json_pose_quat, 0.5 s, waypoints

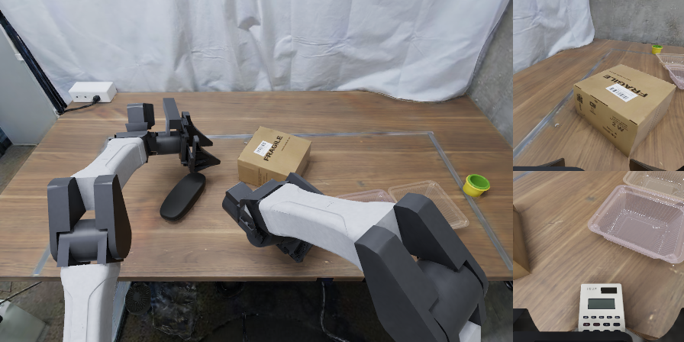R 367 -66 32, 49 -57 -66, -76 -65 0, 51. L 608 145 77, 34 -91 -23, -94 -35 0, 74. Camera 9 21 638, 69 1 -73, 0 -100 -1
{"right": {"position": [0.367, -0.066, 0.032], "rotation": [0.171, 0.827, -0.383, 0.374], "gripper": 0.051}, "left": {"position": [0.608, 0.145, 0.077], "rotation": [0.357, 0.643, -0.447, 0.509], "gripper": 0.074}}

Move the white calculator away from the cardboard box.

{"right": {"position": [0.366, -0.065, 0.015], "rotation": [0.178, 0.823, -0.383, 0.379], "gripper": 0.046}, "left": {"rotation": [0.354, 0.646, -0.447, 0.506]}}
